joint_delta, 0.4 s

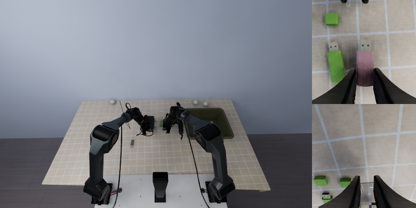R joints 26 124 -88 21 53 108, 375 -48 32, 1 30 -96, -100 5 1, 18. L joints -20 122 -82 -32 52 90, 366 53 29, -1 -42 -91, -100 4 0, 19. Camera -70 9 866, 62 0 -78, -1 -100 -1

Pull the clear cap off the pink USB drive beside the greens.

R535521473446514568482 L479519469562503434481
